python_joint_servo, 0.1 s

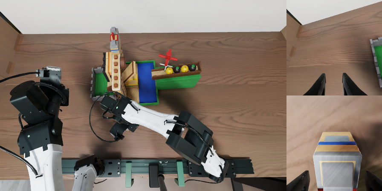R joints 61 126 94 -58 0 -81, 205 114 37, 0 0 -100, 62 79 0, 59. L joints 19 53 51 -28 -1 29, 297 363 291, 80 31 -51, 9 -91 -41, 20. Camera 60 37 806, 34 2 -94, 0 -100 -2
right.servo_j([1.073, 2.203, 1.645, -1.010, 0.002, -1.419])
right.gripper.move(0.059)
left.servo_j([0.337, 0.928, 0.886, -0.491, -0.011, 0.499])
left.gripper.move(0.020)

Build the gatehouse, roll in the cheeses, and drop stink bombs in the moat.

right.gripper.move(0.019)
left.servo_j([0.341, 0.934, 0.908, -0.507, -0.007, 0.501])
left.gripper.move(0.019)
